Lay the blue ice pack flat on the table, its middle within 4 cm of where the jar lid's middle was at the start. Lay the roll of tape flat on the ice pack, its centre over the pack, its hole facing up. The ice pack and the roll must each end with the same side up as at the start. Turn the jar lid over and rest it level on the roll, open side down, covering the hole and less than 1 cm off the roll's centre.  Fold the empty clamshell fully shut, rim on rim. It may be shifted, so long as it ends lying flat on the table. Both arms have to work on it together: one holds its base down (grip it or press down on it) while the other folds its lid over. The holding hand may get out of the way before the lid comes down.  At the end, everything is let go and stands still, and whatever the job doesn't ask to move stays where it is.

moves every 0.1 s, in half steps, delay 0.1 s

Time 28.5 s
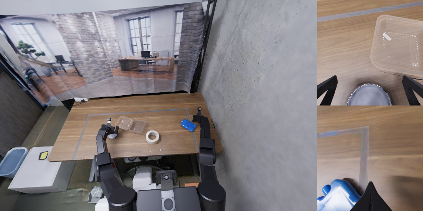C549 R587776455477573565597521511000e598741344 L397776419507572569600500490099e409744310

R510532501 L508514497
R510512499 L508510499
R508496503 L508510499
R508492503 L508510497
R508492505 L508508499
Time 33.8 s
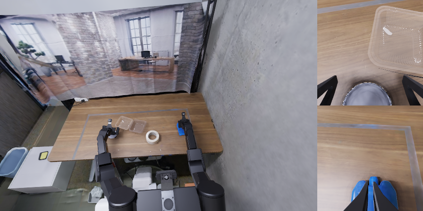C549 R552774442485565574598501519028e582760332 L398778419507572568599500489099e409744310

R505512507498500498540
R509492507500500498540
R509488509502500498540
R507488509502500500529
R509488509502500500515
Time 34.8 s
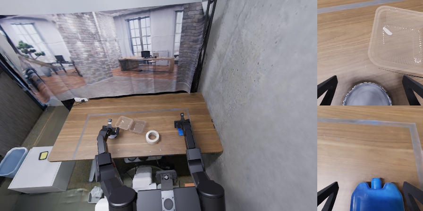C549 R553776443485566574598500519098e581759333 L398778419507572568599500489099e409744310

R504500500
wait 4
L496500502
L490502503
L490500501
L492496501
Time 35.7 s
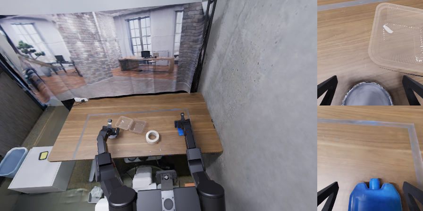C549 R553776443486566574598500519098e581759333 L398780419508573568599499489099e409744310

L493486505
L493486505
L493486505
L495486506
L497486506
L495488506
L498490504
L496494502
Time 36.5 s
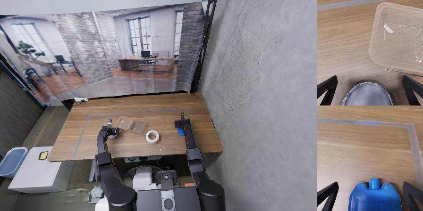C549 R553776443486566574598500519098e581759333 L398779419508573568599499489099e409744310

hold
L496498500
hold
hold
hold
hold
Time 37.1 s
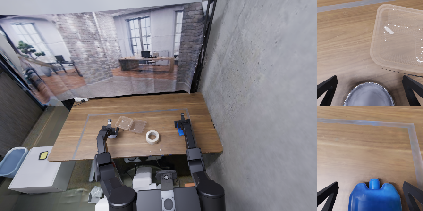C549 R553776443486566574598500519098e582759333 L397779419508573568599499489099e409743310

hold
R508514483486502499500 L497514486490500501500
R516530463472504495500 L495526473478500502500
R519538450464504494500 L494532461470500503500
R516542441459502492500 L492534455466500503500
R511534453468502495500 L496524463474500501500
R505522466478500498500 L497516472480500502500
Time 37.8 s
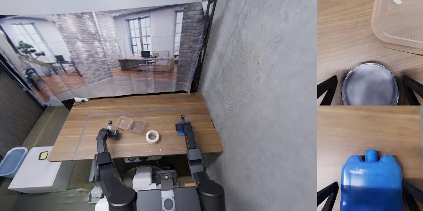C549 R557784432491585552599500517098e582759333 L396785411506587550599500489099e408743310

R500512480488500499473 L499508486490500501469
R501506494498500500473 L502500498498500498469
R498502498500498500484 L502498502502500498482
R498504496500500500485 L502498502502500498484
R500504496500500500485 L500500500500500500484
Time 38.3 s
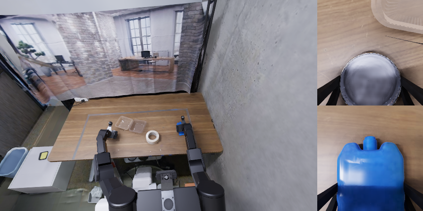C549 R557786429492588546599500517088e582759333 L396787408505590544599500489085e408743310

R498504496500500500485 L500500500500500500484
R498504496
R498504498
R498504498
R498504498
hold
hold
R498504498
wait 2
R499476494500498500490 L506474499
R501448492500496500490 L510446497
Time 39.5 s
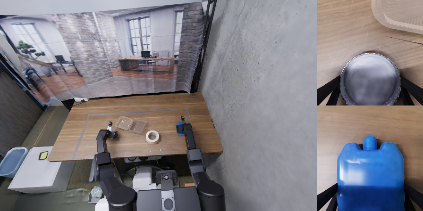C549 R557786428492589545599500517088e584760332 L396787407506591541599499489085e408743310

R497426474508470503490 L543410494504510500490
R496408463516446504490 L570394483506520501490
R507418448522442502490 L601408472506532503490
R498444436521440506490 L623436460500540502490e496512480
R480466420516438506490e588486469 L637462453498546502490e474486479
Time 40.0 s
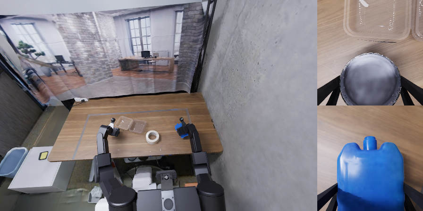C549 R553775417471586541584502554088e593760327 L409766403513591540597498475085e407744308

R472474415510436501490e588470483 L638474448495550512490
R474482415505434486490 L627492438497548512490
R462484418501436488490 L635500441501550506490
R444500416501434490490e538458522 L643520440504552498490e497500494
R440514420503436490490e535454530 L639542438504554496490e501506494
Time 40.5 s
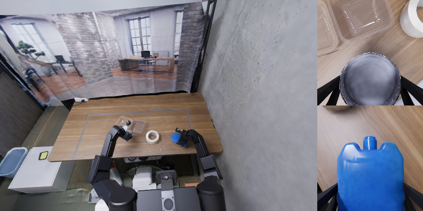C549 R541776389452586514534504594088e608756323 L446760392527591532576500435085e403740306

R467530446505458488490 L613576437502550498490
R473534473506482499490 L598596446500546496490
R481530492504496500490e508490505 L566606458496528498490e510518497
R484530494e511484509 L547604475494514497490e510514499
R499510506 L512580483494504501490
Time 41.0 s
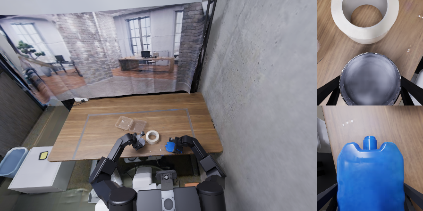C549 R534785379452588506515502599088e611753324 L465776382538589526552502415085e404742306

R515498516 L499558490494498499490
R513498513 L503536490
R513496513e513482511 L507522491
R513496513e513482509 L509514491
R511496509 L509512493
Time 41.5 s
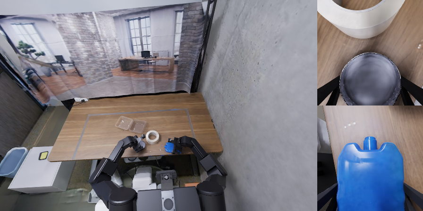C549 R534786379453588506515501599088e612751325 L464784382537590525553502415085e405743305

R500496504 L509512493
R496496502 L509512493
R494498501 L509512493
R496498502 L506506497
R496496502
